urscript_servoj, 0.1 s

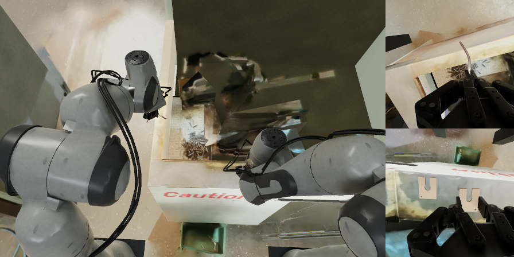R joints 2 2 23 -163 -1 164 18, 319 -161 272, -2 1 -100, -11 99 2, 35. L joints -36 14 25 -129 -12 142 102, 535 216 348, 2 -2 -100, 96 -27 2, 5. Camera -6 34 1321, 44 3 -90, 5 -100 -1
servoj([0.0283, 0.0300, 0.4052, -2.8509, -0.0125, 2.8672, 0.3161]) # right
rq_move(154) # right
servoj([-0.6296, 0.2437, 0.4386, -2.2594, -0.2009, 2.4803, 1.7787]) # left
rq_move(239) # left

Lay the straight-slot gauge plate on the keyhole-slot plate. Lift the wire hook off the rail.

servoj([-0.0377, -0.0724, 0.3182, -2.9665, 0.0378, 2.9006, 0.1640]) # right
rq_move(255) # right
servoj([-0.6496, 0.2213, 0.4563, -2.2692, -0.1561, 2.4482, 1.7166]) # left
rq_move(254) # left
